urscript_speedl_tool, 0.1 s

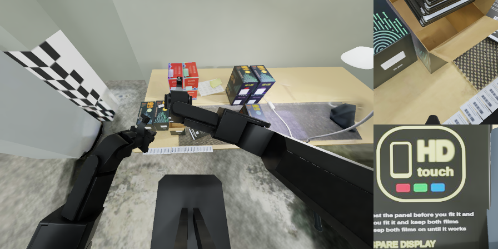R -47 424 369, -10 82 57, 99 12 2, 82. L -150 436 200, 41 71 57, 81 0 -58, 0. Base. Camera 627, 0 87 50, 100 0 0

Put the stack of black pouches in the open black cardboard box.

speedl(in_tool([-0.006, 0.003, 0.021, 0.00, 0.02, 0.00]), a=5) # right
rq_move(83) # right
speedl(in_tool([0.000, 0.000, 0.000, 0.00, 0.00, 0.00]), a=5) # left
rq_move(255) # left
set_base([0.000, 0.000, 0.00])
